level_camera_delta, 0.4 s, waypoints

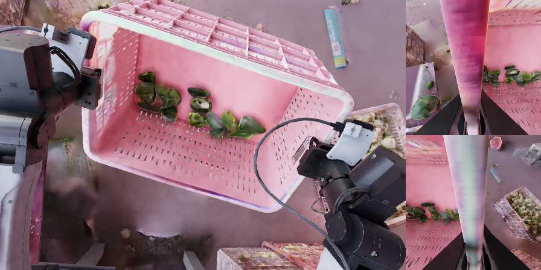R 353 475 81, 26 69 67, 96 -9 -27, 16. L -125 524 224, 28 69 66, 95 -11 -29, 16. Camera 850, 20 96 18, 98 -20 0

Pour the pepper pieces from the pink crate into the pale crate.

R502461509514500496484 L500461513515498496484
